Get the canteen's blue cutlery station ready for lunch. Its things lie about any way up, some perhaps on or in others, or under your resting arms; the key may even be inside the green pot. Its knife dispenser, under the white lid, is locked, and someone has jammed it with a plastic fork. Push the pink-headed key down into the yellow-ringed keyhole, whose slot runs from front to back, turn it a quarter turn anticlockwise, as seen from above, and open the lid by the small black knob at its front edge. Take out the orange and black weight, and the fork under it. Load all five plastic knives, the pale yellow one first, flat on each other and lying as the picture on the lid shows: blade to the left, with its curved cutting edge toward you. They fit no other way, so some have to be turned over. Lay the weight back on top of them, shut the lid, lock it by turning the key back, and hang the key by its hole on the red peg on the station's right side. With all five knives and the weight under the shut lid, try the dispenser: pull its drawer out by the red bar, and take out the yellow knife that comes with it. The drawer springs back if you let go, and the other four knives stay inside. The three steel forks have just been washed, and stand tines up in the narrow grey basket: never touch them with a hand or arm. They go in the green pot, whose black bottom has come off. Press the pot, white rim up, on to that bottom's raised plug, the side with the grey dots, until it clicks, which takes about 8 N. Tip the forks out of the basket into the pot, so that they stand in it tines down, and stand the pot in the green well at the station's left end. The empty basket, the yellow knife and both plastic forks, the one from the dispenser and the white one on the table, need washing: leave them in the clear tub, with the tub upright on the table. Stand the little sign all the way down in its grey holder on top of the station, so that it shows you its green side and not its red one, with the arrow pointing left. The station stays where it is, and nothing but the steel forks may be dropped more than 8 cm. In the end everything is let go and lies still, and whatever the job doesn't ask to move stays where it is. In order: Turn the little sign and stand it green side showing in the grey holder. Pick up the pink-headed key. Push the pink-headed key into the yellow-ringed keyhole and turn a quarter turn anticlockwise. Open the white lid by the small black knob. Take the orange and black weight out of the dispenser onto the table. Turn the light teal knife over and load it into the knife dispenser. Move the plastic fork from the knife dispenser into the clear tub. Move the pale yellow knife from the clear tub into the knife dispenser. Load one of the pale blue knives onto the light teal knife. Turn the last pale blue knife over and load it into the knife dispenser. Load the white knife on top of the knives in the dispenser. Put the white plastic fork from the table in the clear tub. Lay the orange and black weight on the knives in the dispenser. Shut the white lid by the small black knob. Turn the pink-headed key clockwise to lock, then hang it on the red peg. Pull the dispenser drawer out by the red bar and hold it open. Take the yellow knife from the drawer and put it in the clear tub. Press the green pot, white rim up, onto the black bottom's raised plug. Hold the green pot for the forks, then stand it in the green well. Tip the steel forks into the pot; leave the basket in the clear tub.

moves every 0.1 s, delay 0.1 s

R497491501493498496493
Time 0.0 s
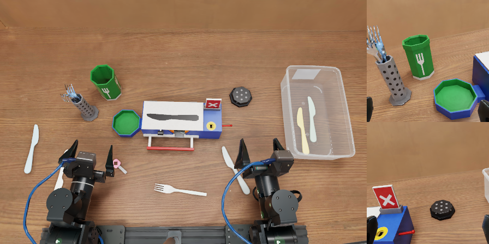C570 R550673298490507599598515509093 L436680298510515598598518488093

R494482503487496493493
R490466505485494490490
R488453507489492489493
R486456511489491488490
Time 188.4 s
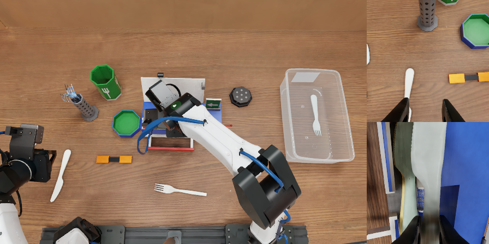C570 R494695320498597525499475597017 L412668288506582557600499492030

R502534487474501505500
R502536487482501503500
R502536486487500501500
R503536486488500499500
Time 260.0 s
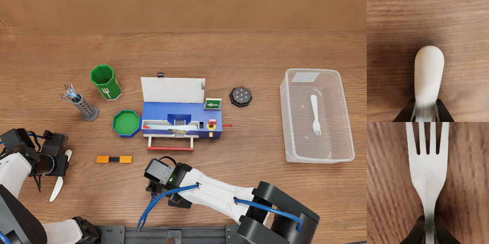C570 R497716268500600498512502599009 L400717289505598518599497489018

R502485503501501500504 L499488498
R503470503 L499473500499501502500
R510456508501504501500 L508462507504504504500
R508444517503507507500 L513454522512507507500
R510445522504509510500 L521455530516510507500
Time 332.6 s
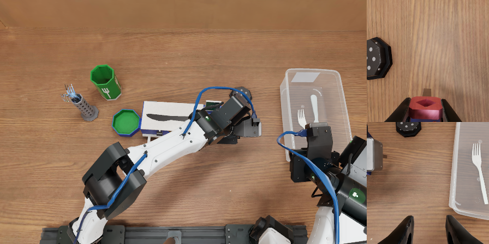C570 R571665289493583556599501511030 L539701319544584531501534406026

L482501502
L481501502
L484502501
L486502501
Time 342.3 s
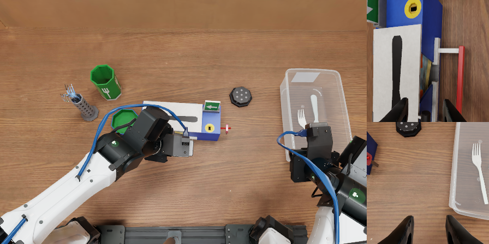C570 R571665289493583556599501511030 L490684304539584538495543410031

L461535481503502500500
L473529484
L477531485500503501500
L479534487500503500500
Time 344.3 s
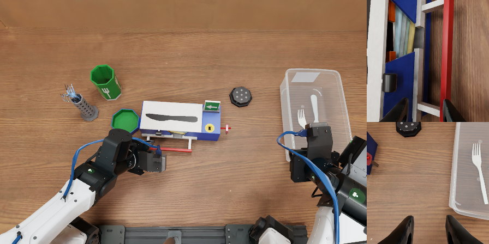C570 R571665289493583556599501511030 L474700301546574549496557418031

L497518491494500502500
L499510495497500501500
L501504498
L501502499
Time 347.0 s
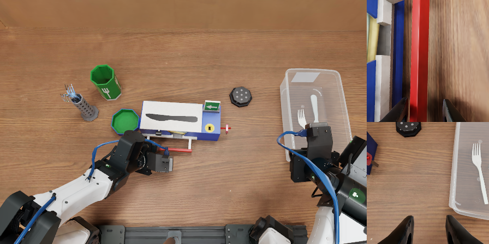C570 R571665289493583556599501511030 L478714302544578544494551414031

L501496504
L501496504
L502497503
L501497503
L501498502
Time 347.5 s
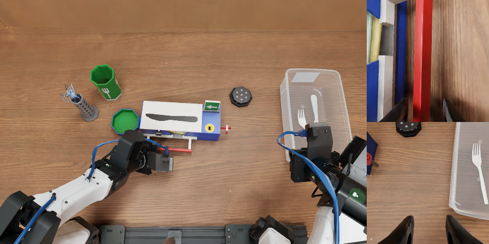C570 R571665289493583556599501511030 L478713302544578544494552415031

L501498502
L501498502
hold
hold
hold
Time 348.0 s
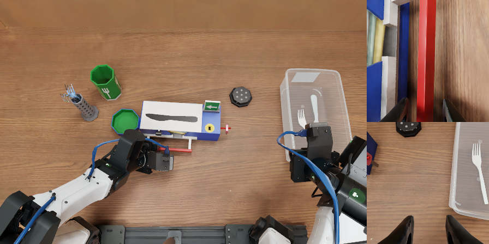C570 R571665289493583556599501511030 L478713303545578545495552415031

hold
L500500500500500500495
L500501500500500500495
L500500500500500500490
L500500500500500500490
L500501500500500500490
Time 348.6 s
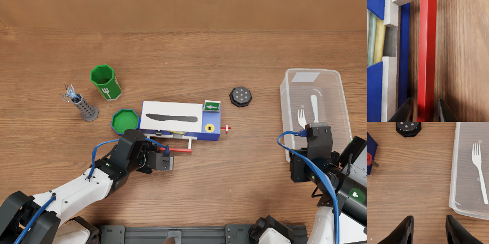C570 R571665289493583556599501511030 L478713303545577545495552415020

L499501500500500500491
L500501499500500500493
L500501499500500500494
L500501499500500500495
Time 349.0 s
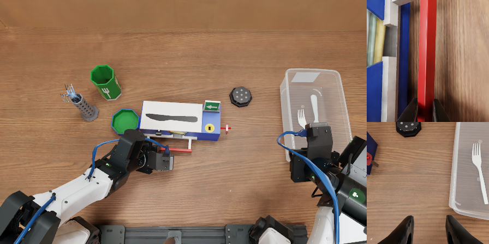C570 R571665289493583556599501511030 L478713303545577545495552415014

L500501499500500500495
R485501503498493497500 L499501492500500500505
R471501506496486494500 L499501485
R462502507495482491500 L498501478
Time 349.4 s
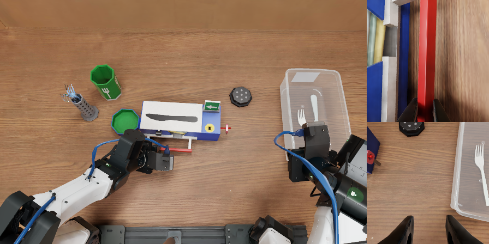C570 R568666290491583555599500517030 L478713303544577545495553415014

R464502506495483490500 L498501471
R466502507495485489500 L498501470
R467503508495485488500 L497501470
R468502510496486488500 L498501470
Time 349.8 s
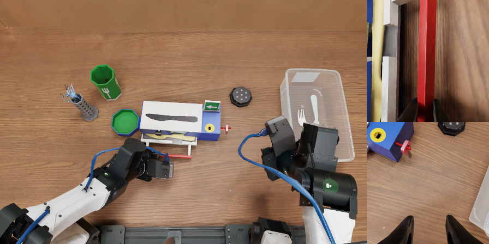C570 R552668291485588545590494543030 L478713297544577546494554416014

R469502512498486488500 L498501470
R482498511500492491500 L498501478
R481499511500491491500 L499501485
R475500513500488491500 L499501491
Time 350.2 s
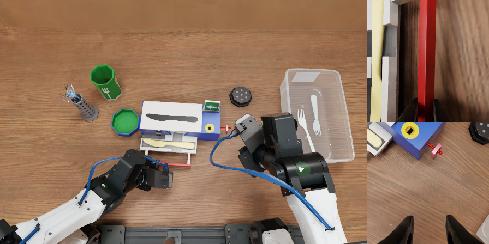C570 R541671293486592537580489559030 L478713291543577546494554416014

R479499511501491493500 L499501491
R477500511500490493500 L499501491
R472500512500487492500 L499501491
R477499512501489494500 L499501493
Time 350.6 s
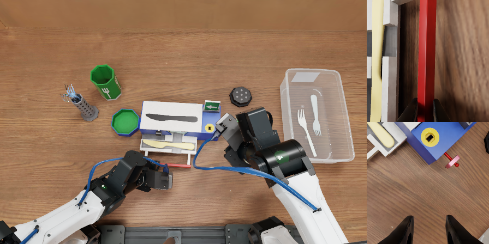C570 R532674294487594531569486571030 L478713290543577546494554416014

R475502512501488493500 L499501495
R470501513500485492500 L499501497
R474500512501487493500 L500501498
R474503512500486493500 L500501498
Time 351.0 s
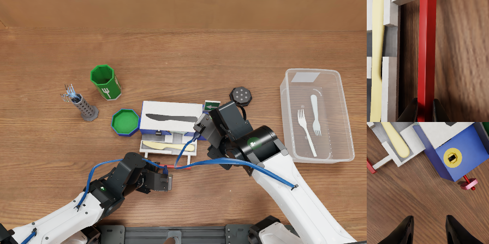C570 R523677296489596525557485581030 L478713289544577546494554416014

R470503512500484492500 L500501498
R474502511501486494500 L500501498
R473506510500485493500 L499501498
R469506512500483493500 L500501498
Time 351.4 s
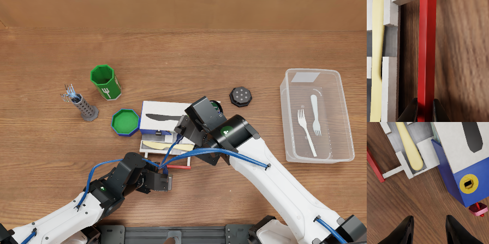C570 R514680298492598520543485589030 L478713289544577546494554416014

R472505511500485494500 L500501498
R472509510499484493500 L499501498
R469510511499483492500 L500501498
R473508509500485493500 L500501498
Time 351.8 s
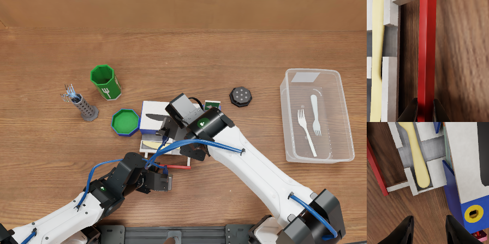C570 R505683300495599516528486595030 L478713289544577546494554416014

R477512507499486493500 L499501498
R480510508500487494500 L500501498
R479510508500487495500 L500501498
R484509506500490495500 L499501498
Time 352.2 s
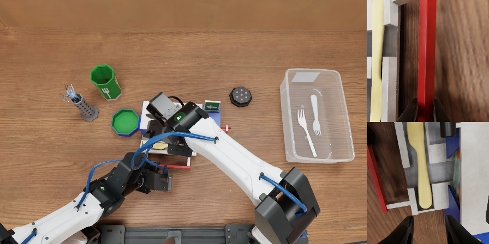C570 R497688302499599513514488598030 L478713289544577546494554416014

R490508505501493497500 L499501498
R494508505502496498500 L500501498
R496509504502497499500 L500501498
R498512502501497498500 L499501498
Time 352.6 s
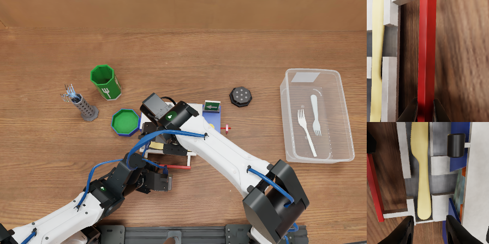C570 R494691303500599512509488599030 L478713289544577546494554416014

R500515499500497497500 L499501498
R502518497499498496500 L500501498
R503518497499498496500 L500501498
R503516497499498496500 L499501498
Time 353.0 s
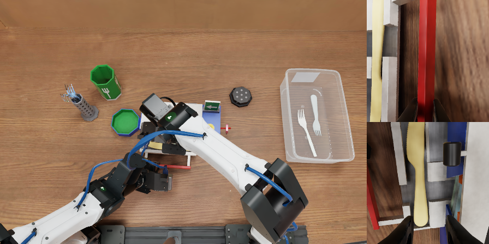C570 R493692304498599514508486599030 L478713289544577546494554416014

R502513497499498496500 L499501498
R502511497499498496500 L500501498
R502509497499498496500 L500501498
R502509498500498497500 L500501498
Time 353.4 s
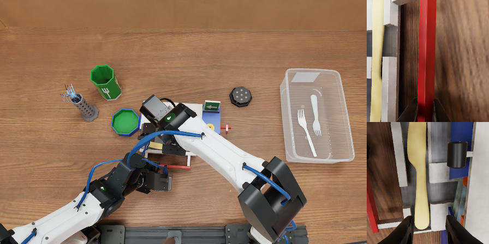C570 R493694304499599513508487599030 L478713289544577546494554416014

R502508498500498497500 L499501498
R503507498499498497500 L499501498
R502504498 L500501498
R501502499 L500501498
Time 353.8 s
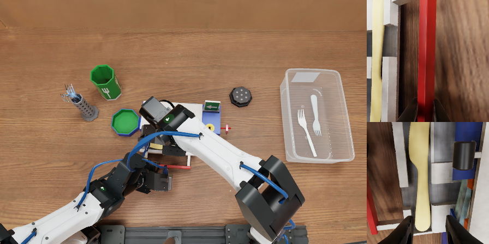C570 R493696304501599513506487599030 L478713289544577546494554416014

L500501498
L499501498
L499501498
L500501498
L500501498
R501510499 L499501498
R501518499 L499501498
R501522499500501499500 L500501498
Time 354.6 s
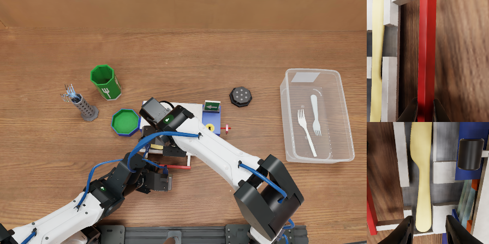C570 R493698303502599513505487599030 L478713289544577546494554416014

R501519500 L500501498
R500511501 L500501498
R499508502 L500501498
R498507502 L499501498
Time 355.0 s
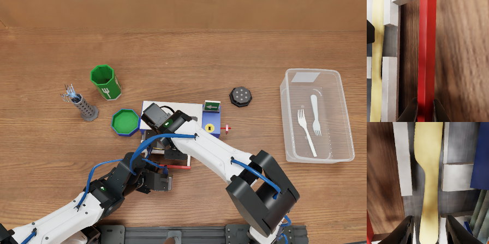C570 R494704302503599512505488599030 L478713289544577546494554416014

R499509502 L499501498
R499509501 L500501498
R499509502 L500501498
R499509502 L499501498
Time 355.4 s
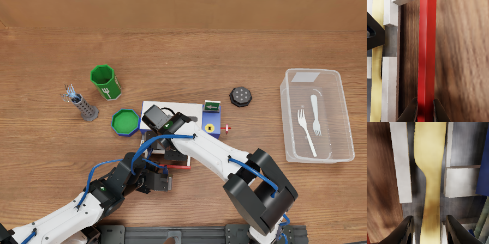C570 R494707303503599512505488599030 L478713289544577546494554416014

R499507502 L499501498
R499504501 L500501498
R499501502 L500501498
R499501502 L499501498
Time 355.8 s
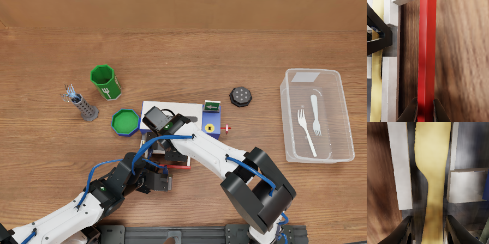C570 R494709302503599512505488599030 L478713289544577546494554416014

R498501502 L500501498
R499501502 L500501498
R499501502 L499501498
R499501502 L499501498
R499501502 L500501498
R499501502 L500501498
R499501502 L499501498
R499501502 L500501498
R499501502 L500501498
L499501498
R499501502500501501494 L499501498
R499501501500501501494 L500501498
R499501501500501500489 L500501498
R500501500499501500489 L499501498
R501500500499501500489 L499501498
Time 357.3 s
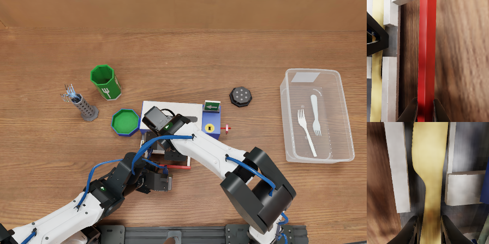C570 R494709303503599513505487599020 L478713289544577546494554416014

R500500501500501500490 L500501498
R500500500500501500494 L500501498
R500500500500500500494 L499501498
R500489501500500500494 L500501498
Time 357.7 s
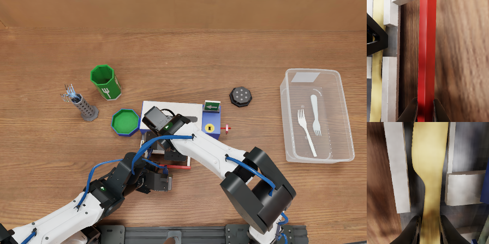C570 R494709303503599513506487599018 L478713289544577546494554416014

R499479502500500500504 L499501498
R498464503 L499501498
R495452505 L500501498
R493455507503500504500 L500501498
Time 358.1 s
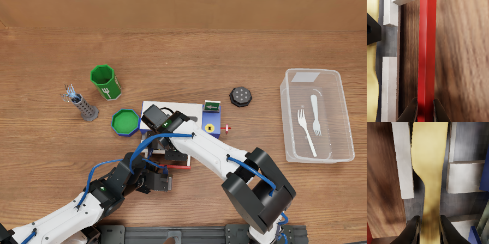C570 R495705301507599509505491599018 L478713289544577546494554416014

R497450508506500507500 L500501498
R505445504506501507500 L500501498
R507446503506500507500 L499501498
R512448504507501508500 L500501502
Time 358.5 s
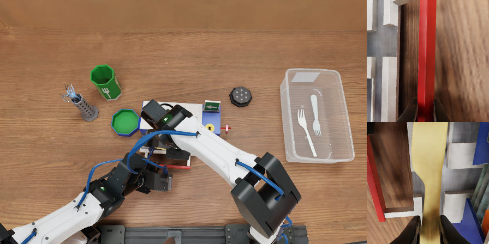C570 R498696300509599507506492600018 L478713289544577546494554416014

R520453501506500507500 L500501507
R528455497505500506500 L501501510
R522463496504499505500 L501501511
R525469494503499504500 L502501514
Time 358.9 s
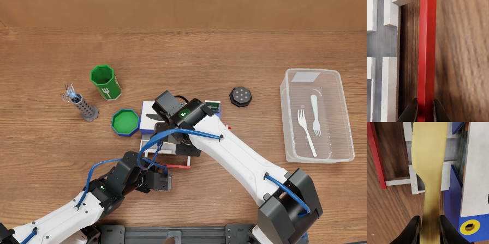C570 R505685301506599510510489599018 L478713290545577546494553416014

R531474492502499503500 L502501516
R537472491502500503500 L502501518
R528475492502499503500 L502501515
R528478494503500503500 L502501516
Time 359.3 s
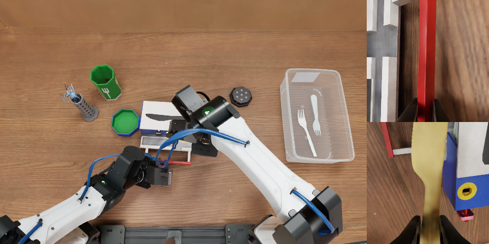C570 R516678299507599510513489598018 L478713293545577545494553415014

R533481494502501503500 L502501517
R541480493502502502500 L502501519
R530481494502500503500 L502501516
R530483495502501503500 L502501516
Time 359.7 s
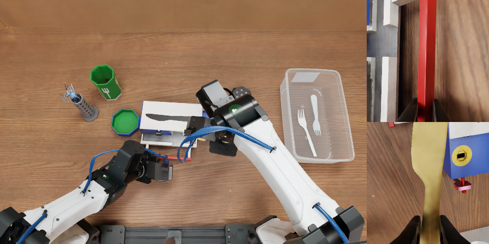C570 R527674299507599510519489597018 L478713296545577545494553415014

R533486496502502503500 L502500518
R540486496502504502500 L502500520
R530487494503502502500 L502500517
R529488495502503502500 L502500513
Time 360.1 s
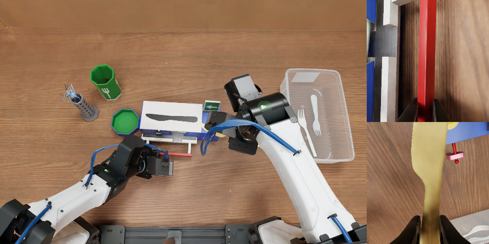C570 R539672300507599510527489596018 L478713300545577545494552415014

R533489496502505502500 L501501510
R540489497502508502500 L502500509
R527489497503504502500 L501500509
R526488498504505501500 L501501509
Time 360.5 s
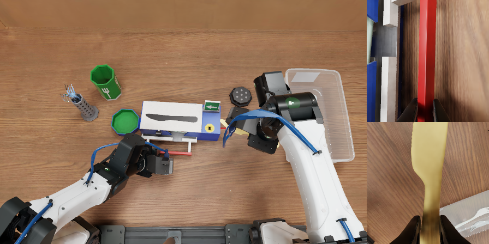C570 R552671300508599508538490592018 L478713301545578545494552415014

R530488499504508501500 L501501506
R536487500504511501500 L501501503
R537488502504513501500 L501501501500500500517
R537489506505514501500 L501501500500500500517
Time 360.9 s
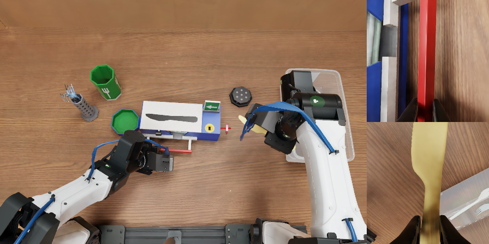C570 R563671300509599506551490586018 L478713302545577545494552415017

R532490507504512501500 L500500500500500501510
R531491510505513500500
R529491512506513500500 L500498502
R528491512506513499500 L499498502
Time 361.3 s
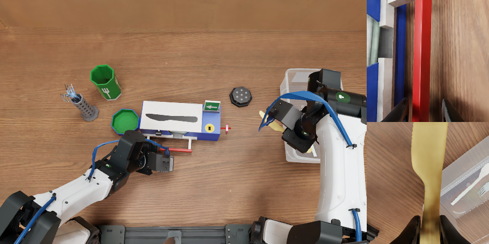C570 R575672300510599503565491576018 L479713302545578544494552415030

R518490510505509499500 L499499502
R515490510506508499500
R515490510506508499500
R516491510506508499500
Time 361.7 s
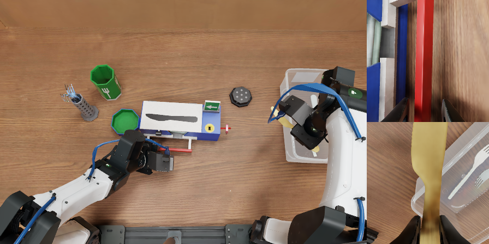C570 R581673302510599502573491568018 L478713302545578544494552415030

R514491509505507499500
R512490509505506499500
R511489509506505498500
R511489509506505498500
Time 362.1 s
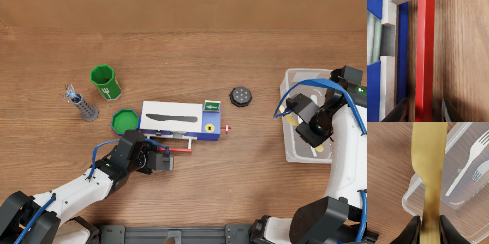C570 R585674303510599501578491562018 L478713303544578545495552415030

R511489508505505498500
R510489508505504498500
R508489507505503498500
R506487507505501498500
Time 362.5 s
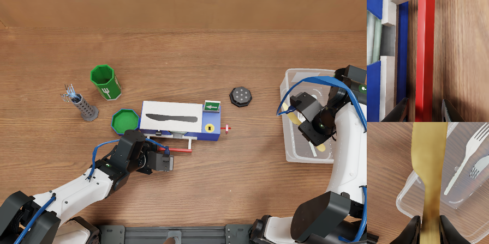C570 R587675304510599501580491559018 L478713303544578545495552415030

R505487507505501498500
R504487506505501498500
R504488505505500498500
R504488505505500498500
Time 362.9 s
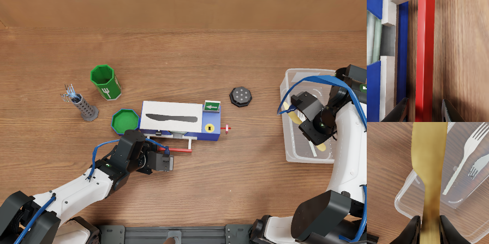C570 R587675304510599501581491558018 L478713303544578545495552415030

R503489504504500498500
R502491503504500498500
R501494501
R500495500
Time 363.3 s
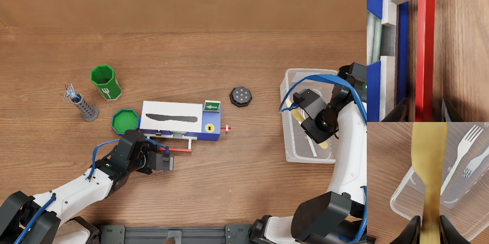C570 R588673306511599504581489557018 L478713303544578545495552415030

R500496499
R500497499
hold
hold
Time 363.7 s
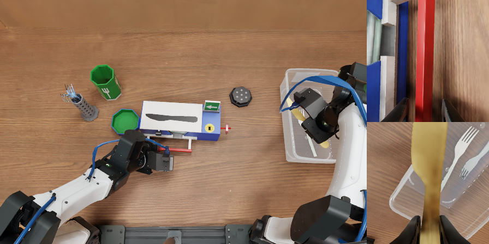C570 R588672306512599506581487557018 L478713303544578545495552415030

hold
R513506504500507500500 L494488494
R526512509500515500500 L487476487
R525513509499515501500 L490473491502500498500
R523520511497516502500 L492469493503499497500
